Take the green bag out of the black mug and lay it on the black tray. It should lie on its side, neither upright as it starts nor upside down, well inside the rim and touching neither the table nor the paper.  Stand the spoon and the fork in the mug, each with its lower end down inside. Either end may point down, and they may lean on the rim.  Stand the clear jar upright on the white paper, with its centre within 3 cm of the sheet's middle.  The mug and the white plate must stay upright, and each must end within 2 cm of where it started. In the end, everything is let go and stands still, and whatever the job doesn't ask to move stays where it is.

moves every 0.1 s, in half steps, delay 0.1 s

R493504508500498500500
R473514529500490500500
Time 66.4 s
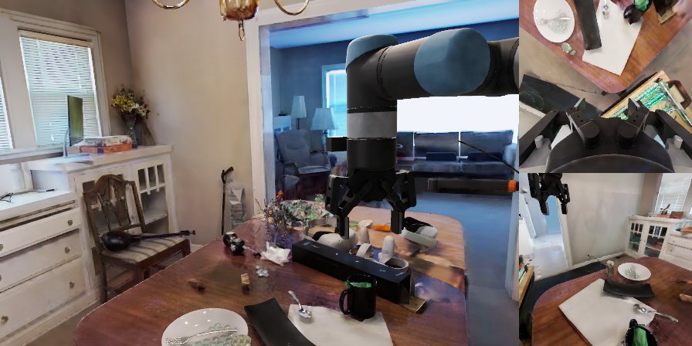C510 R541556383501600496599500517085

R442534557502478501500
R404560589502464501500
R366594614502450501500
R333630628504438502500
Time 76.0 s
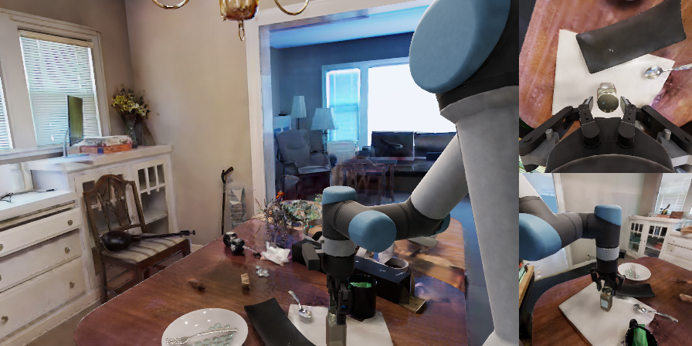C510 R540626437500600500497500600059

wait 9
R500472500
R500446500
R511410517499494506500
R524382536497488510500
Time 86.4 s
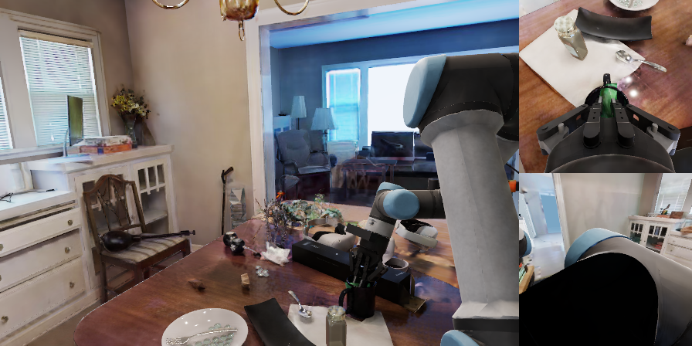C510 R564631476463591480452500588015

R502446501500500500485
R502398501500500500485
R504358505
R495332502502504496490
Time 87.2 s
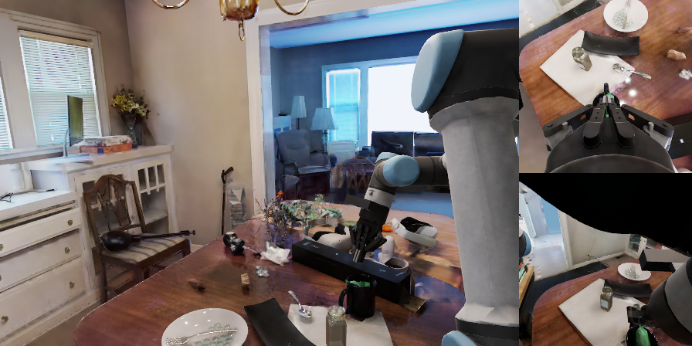C510 R563608476464591480454502589001

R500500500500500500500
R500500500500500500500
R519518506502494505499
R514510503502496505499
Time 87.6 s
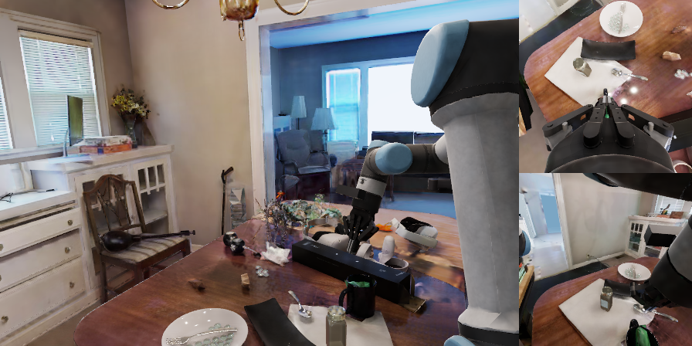C510 R559602475467592480458504591001

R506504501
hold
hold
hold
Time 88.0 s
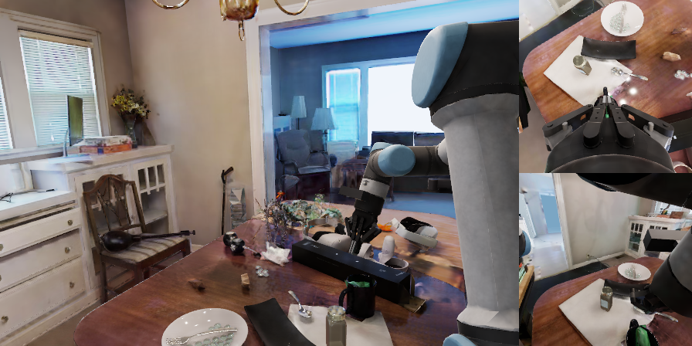C510 R560603476466592480457503590001

hold
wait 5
R508508502500498500540
R513518505502498501540
R519526508501496503540
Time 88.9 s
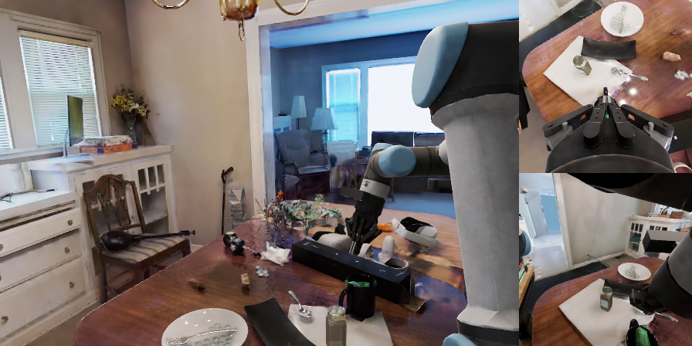C510 R560603476465592480457503590001

R523534508501496503540
R519530508501496503540
R517530507501496503540
R517530507501496503529
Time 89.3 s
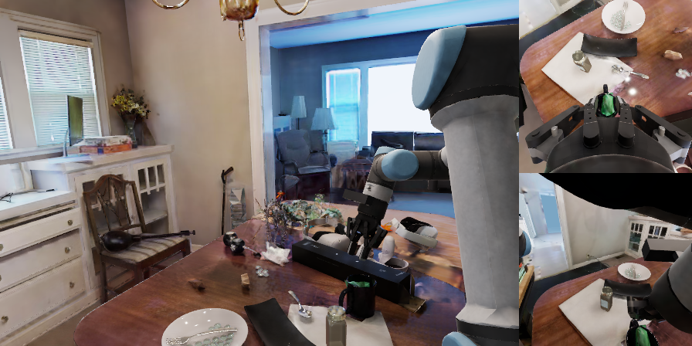C510 R563606477465592480455502589039

R515528506501498503525
R515528506501498503521
R515528506499498502510
R515526506
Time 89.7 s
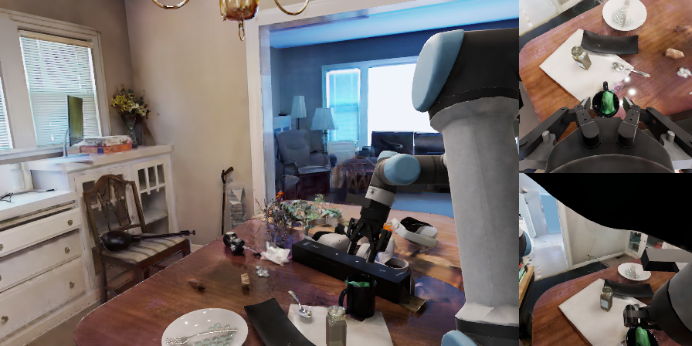C510 R564609478464591480454501589066

R513524505499498502500
R513522505
R512520504501498503500
R512518504
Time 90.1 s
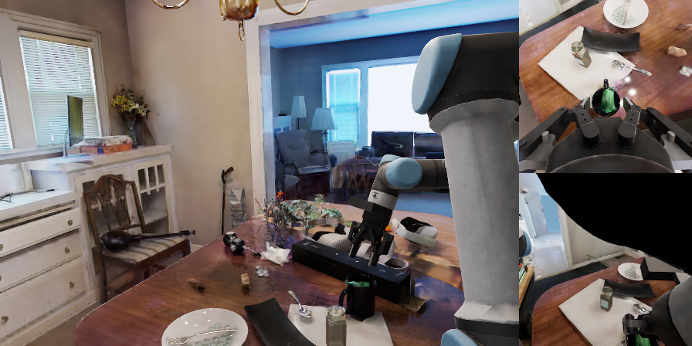C510 R566612478464591480453501589066

R510518503
R508516502
R508516502499498502500
R505514503
